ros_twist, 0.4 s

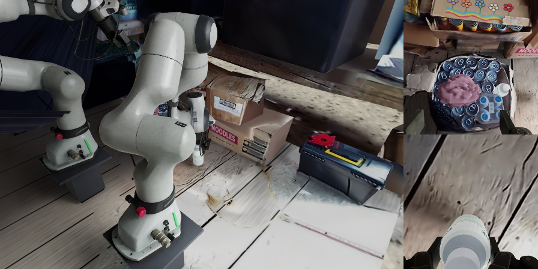R 447 -33 123, 14 7 -99, 46 -89 0, 58. L 347 340 600, 48 0 -87, 1 -100 0, 88. Camera -296 -744 921, 61 56 -56, 68 -74 0

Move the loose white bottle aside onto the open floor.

right_twist: {linear: {x: -0.001, y: 0.001, z: -0.003}, angular: {x: 0.00, y: 0.00, z: 0.00}}
right_gripper: {position: 0.018}
left_twist: {linear: {x: 0.000, y: 0.000, z: 0.000}, angular: {x: 0.00, y: 0.00, z: 0.00}}
left_gripper: {position: 0.088}
